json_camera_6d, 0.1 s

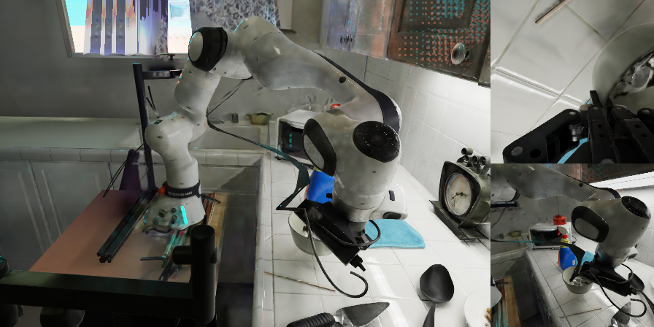R 222 179 721, 9 63 77, -60 -58 55, 6. Camera 741, 0 -92 -39
{"arm": {"position": [0.222, 0.179, 0.721], "rotation": [-0.796, 0.512, -0.323, -0.599, -0.585, 0.547], "gripper": 0.006}}

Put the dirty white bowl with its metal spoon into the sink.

{"arm": {"position": [0.220, 0.163, 0.715], "rotation": [-0.809, 0.487, -0.329, -0.583, -0.603, 0.545], "gripper": 0.000}}
